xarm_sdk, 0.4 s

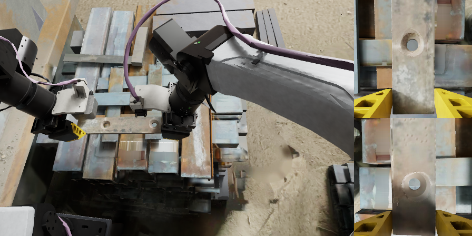R 252 64 74, -11 38 -92, 99 12 -7, 40. L 232 263 77, -1 -41 -91, -99 -12 6, 40. Camera 52 -2 554, 41 9 -91, 11 -99 -5
right.set_servo_cartesian([252.2, 64.3, 74.0, -175.9, -22.7, 95.2])
right.set_gripper_position(363)
left.set_servo_cartesian([231.6, 262.9, 77.3, 176.4, -23.7, -81.7])
left.set_gripper_position(362)

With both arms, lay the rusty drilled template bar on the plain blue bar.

right.set_servo_cartesian([322.9, 70.6, 83.4, -176.0, -24.9, 96.9])
right.set_gripper_position(0)
left.set_servo_cartesian([301.7, 264.5, 82.2, 176.0, -24.6, -80.8])
left.set_gripper_position(0)
